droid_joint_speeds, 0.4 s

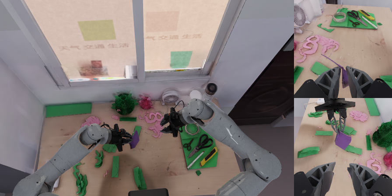R joints 0 -28 7 -105 47 37 63, 401 -98 260, 3 61 -79, 100 -5 0, 29. L joints 25 -25 -14 -110 -47 30 -43, 391 73 151, 12 -70 -71, -99 -17 0, 9. Camera 20 5 1246, 50 -3 -87, -6 -100 0

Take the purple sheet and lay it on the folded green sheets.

[0.06, 0.07, 0.01, 0.00, -0.01, 0.00, 0.10, 0.62, 0.18, 0.59, -0.03, -0.32, -0.22, -0.13, 0.28, 1.00]
